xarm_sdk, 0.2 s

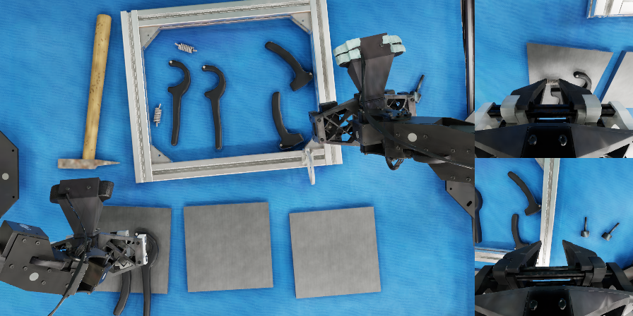R 97 -187 72, 28 10 -96, 20 -98 -5, 44. L -126 212 31, 1 1 -100, 6 -100 -1, 24. Camera 1 -3 836, 2 -1 -100, -2 -100 1
right.set_servo_cartesian([97.1, -187.3, 71.6, -177.3, -17.0, 10.8])
right.set_gripper_position(593)
left.set_servo_cartesian([-125.7, 212.1, 31.1, -179.6, -0.4, 3.5])
left.set_gripper_position(321)

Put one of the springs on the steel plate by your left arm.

right.set_servo_cartesian([104.1, -222.9, 62.7, -179.7, -18.5, 12.2])
right.set_gripper_position(598)
left.set_gripper_position(0)
